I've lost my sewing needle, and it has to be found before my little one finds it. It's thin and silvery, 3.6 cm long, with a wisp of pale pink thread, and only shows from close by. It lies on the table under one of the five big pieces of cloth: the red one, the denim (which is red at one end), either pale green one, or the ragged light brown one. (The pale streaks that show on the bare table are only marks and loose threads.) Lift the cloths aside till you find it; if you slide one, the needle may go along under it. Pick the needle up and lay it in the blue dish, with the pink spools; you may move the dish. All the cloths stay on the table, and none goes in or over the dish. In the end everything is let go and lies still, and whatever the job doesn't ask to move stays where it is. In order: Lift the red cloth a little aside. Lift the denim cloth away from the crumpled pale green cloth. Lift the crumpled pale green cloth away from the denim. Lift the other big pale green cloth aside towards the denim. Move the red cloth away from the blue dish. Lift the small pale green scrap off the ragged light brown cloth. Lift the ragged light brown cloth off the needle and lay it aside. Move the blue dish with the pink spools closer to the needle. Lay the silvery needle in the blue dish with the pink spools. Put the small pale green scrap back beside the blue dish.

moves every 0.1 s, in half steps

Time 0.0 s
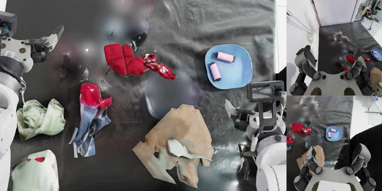C576 R564739311493557582600499509121e566735186 L446704345521527594598501478121e419728218

L514508503498504500500e501498506
L555528511490518505500e504494522
L608556518483534510500e506488546
L646576516475548514500e510480563
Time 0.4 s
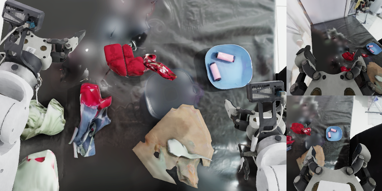C576 R564739311493557582600499509121e566735186 L461712346535537586592503461121e420726224

L667596502470558523500e511472577
L664602488471562529500e514464585
L644608476471564537500e514456587
L607608468472560541500e514448585
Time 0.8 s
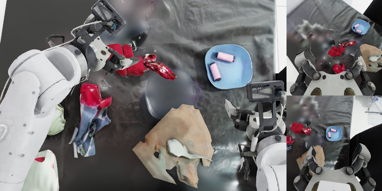C576 R564739311493557582600499509121e566735186 L493736341556564553563508423121e422719240

L567600467474552543500e514444579
L528586475480544542500e512446567
L498568484484534538500e511450555
L485546491489524529500e508460541
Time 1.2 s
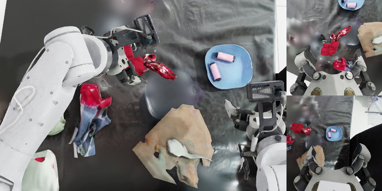C576 R564739311493557582600499509121e566735186 L497753335547584526535509407121e425709252

L486524497494514519500e504474524
L492508501499504508500e503488510
hold
hold
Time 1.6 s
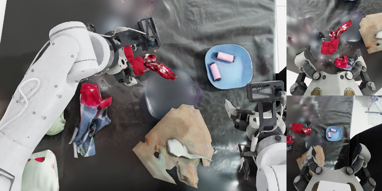C576 R564739311493557582600499509121e566735186 L496755334543587523531509405121e425706255

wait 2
L502524504498500504489
L505548506497500508489
L508562503495502511481
L511562505497502512487
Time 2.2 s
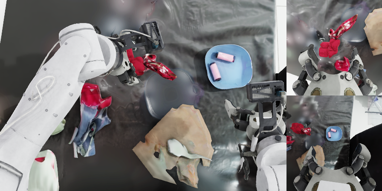C576 R564739311493557582600499509121e566735186 L496765336538590521530510405103e429705256

L509554505497500510488
L510544503499500506494
L507536505e511486511
L506534503e509486511
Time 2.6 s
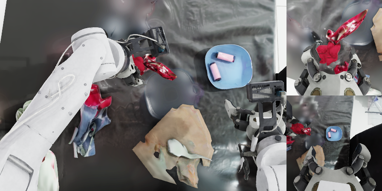C576 R564739311493557582600499509121e566735186 L498774336535591521530510405094e433704258

L498518504500500502460
L498506500498500500460
L502500500498500500460
L502504496498500500460
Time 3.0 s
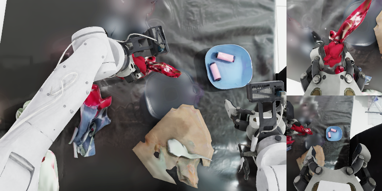C576 R564739311493557582600499509121e566735186 L498775337535591521530510405048e434702259

L500506496498500500460
L498506496500500500460
L498504496500500500460
L498504498500500500460
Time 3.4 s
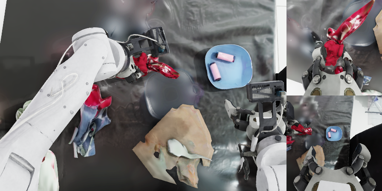C576 R564739311493557582600499509121e566735186 L498775337535591521530510405041e434703259

L498502498498500500460
hold
hold
hold
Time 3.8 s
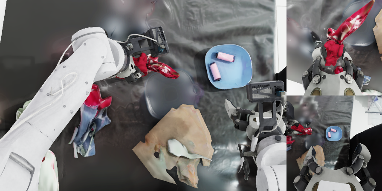C576 R564739311493557582600499509121e566735186 L498775337535591520530509405041e434703259

hold
L497472508503492494490
L496442518505484487490
L497410530508478479490
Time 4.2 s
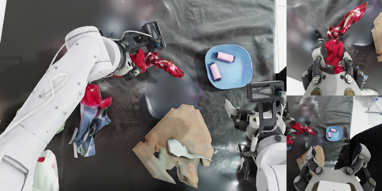C576 R564739311493557582600499509121e566735186 L497769339538589524538509408041e430704257

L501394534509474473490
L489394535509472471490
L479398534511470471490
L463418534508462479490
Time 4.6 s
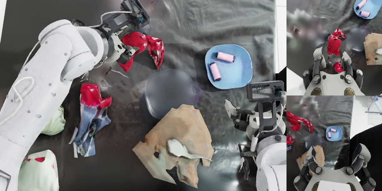C576 R564739311493557582600499509121e566735186 L493750346546580539559505420023e423707254

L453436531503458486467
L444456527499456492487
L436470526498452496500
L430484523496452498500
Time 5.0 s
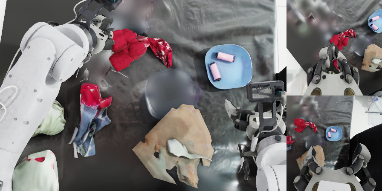C576 R564739311493557582600499509121e566735186 L480744351533580551584501445000e420709252

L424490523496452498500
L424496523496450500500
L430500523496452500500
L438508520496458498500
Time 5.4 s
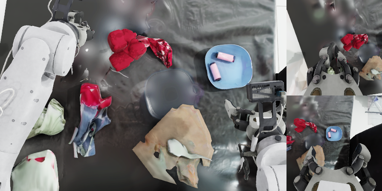C576 R564739311493557582600499509121e566735186 L464745356512582555598500478000e420709252

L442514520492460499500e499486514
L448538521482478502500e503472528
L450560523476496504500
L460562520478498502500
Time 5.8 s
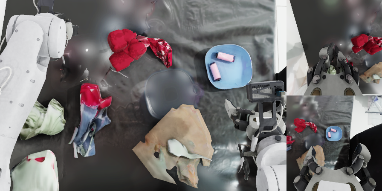C576 R564739311493557582600499509121e566735186 L452757359503590543600500491000e422704256

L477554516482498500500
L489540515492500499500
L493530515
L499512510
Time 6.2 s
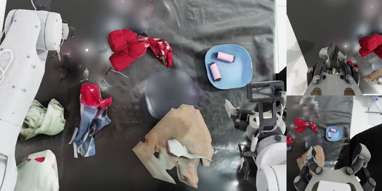C576 R564739311493557582600499509121e566735186 L448767360503593537600500492000e425701259

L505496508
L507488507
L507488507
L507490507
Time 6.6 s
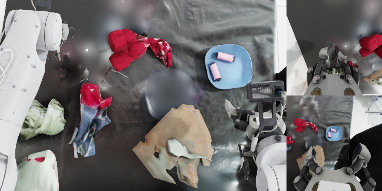C576 R564739311493557582600499509121e566735186 L448767360503593537600500492000e425700260

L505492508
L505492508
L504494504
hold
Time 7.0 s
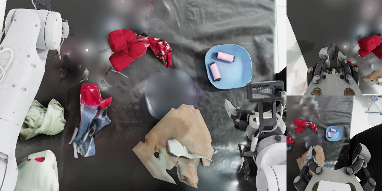C576 R564739311493557582600499509121e566735186 L449766361503592538600500491000e425701260

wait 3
L502502498e500504496
L509506491502502502500e499512490
L518514480502504504500e498524482
L525522469502508504500e498534474
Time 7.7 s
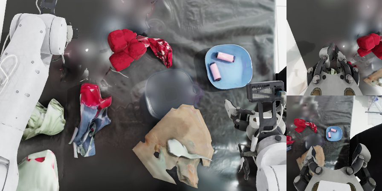C576 R564739311493557582600499509121e566735186 L452767359503592540599501489000e425704257

L532524461502510504500e499542466
L539524450504510504500e498548456
L547524441506510503500e497554446
L548520431506510501500e498556438
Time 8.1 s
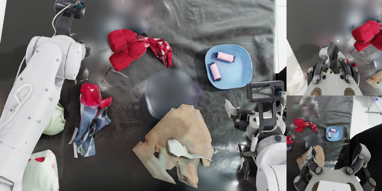C576 R564739311493557582600499509121e566735186 L460771349503590544598505482000e425713248

L549514423506510501500e497554430
L545504419510508499500e497552424
L542496414510506497500e496550416
L536488410510504497500e496544412
